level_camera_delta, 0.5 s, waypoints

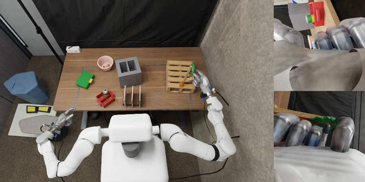R 408 1002 674, -85 -35 40, -19 -50 -84, 27, tips -47 -151 218, -48 -197 219, -19 -163 137, 2 -167 131, 22 -172 125. L -511 1220 439, 96 -7 27, -17 65 74, 91, tips -54 115 214, -58 225 215, -11 152 136, 10 155 132, 31 158 127. Camera 1350, -1 89 46, 100 1 0

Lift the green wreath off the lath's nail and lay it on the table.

R492496501501499500473t503493497i502504499r500500500 L500500500500500500501t500500500i500500500
